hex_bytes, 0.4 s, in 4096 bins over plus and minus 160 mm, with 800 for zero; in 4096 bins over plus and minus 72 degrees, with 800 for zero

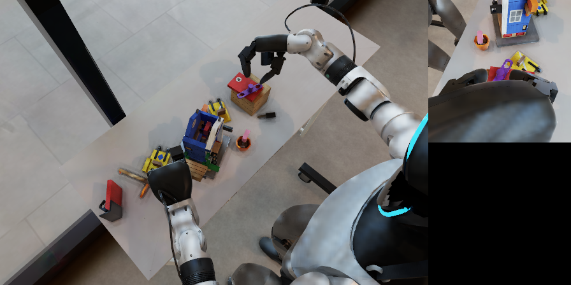R 106 591 453, -35 70 -62, -87 1 50, 31, tips -21 67 130, -22 104 124, -51 43 53. L -81 621 215, 1 82 57, -7 -57 82, 25, tips 20 64 126, 15 90 124, 47 33 51. Camera 719, 0 91 41, 100 0 0

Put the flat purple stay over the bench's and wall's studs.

7B280D927800800800A00800800800800800800800800800800800800800800800AE7800800800800800800800800800
